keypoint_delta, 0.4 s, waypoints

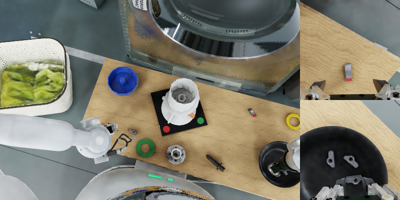R 443 1120 123, 0 100 0, -88 0 -47, 27. L -180 1091 258, -9 94 33, -97 0 -25, 80. Camera 1264, 0 95 32, 100 0 0

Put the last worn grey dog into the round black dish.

R500500503496500497504500501 L500500500495500499504500502
